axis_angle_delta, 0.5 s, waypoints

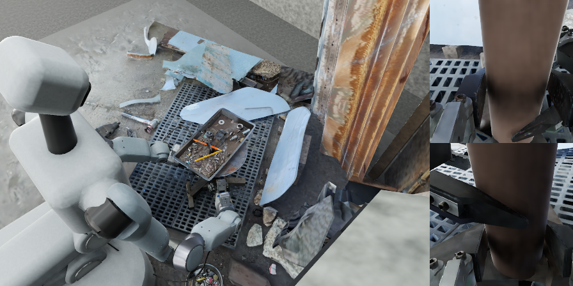R 518 -30 69, 49 81 -32, 85 -52 -1, 48. L 518 -40 107, 52 -82 -25, -84 -54 1, 48. Camera -64 -626 1466, 41 43 -80, 74 -67 2

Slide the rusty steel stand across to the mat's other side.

right position: -0.4 1.9 1.0; rotation: 0.54 -0.38 0.75 2.1; gripper: 0.3
left position: 0.4 1.0 0.9; rotation: -0.40 -0.81 0.43 1.3; gripper: 0.4
